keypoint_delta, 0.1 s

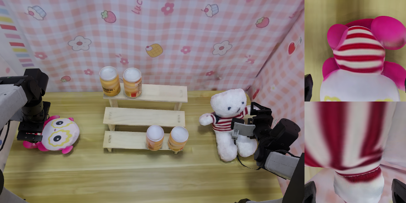R 421 655 374, 6 35 93, -19 -91 36, 80. L -383 653 294, -32 95 -4, -7 2 100, 98. Camera 758, 4 84 54, 100 -4 0

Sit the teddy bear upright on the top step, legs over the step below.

R500500501492461514508539484 L500500500500500504500500495
